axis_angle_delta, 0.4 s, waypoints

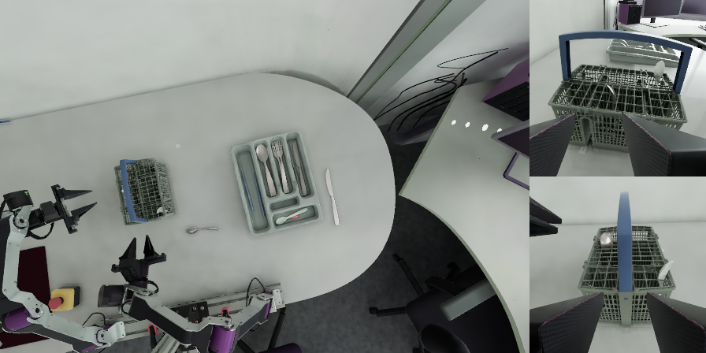R 314 65 175, 86 2 -51, 3 -100 0, 40. L 483 211 176, 21 -89 -40, -97 -23 -1, 40. Camera 348 -358 1094, 10 -2 -99, -20 -98 0

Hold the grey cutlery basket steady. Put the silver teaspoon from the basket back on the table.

right position: 1.8 0.2 -1.2; rotation: -0.52 -0.25 0.82 0.3; gripper: 4.1
left position: 0.0 -2.8 -0.7; rotation: 0.53 0.57 0.63 0.2; gripper: 3.6
